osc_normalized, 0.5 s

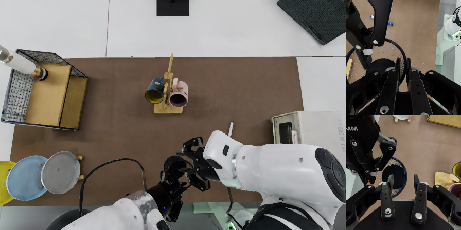R 410 -20 370, -6 56 -82, 99 13 1, 45. L 333 -22 353, 7 -56 -82, -99 -13 1, 11. Camera 479 12 882, 15 -1 -99, -2 -100 1

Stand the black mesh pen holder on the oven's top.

[-0.006, 0.026, -0.036, 0.000, 0.000, 0.000, -0.04, 0.004, -0.008, -0.002, 0.001, 0.004, -0.006, 1.00]
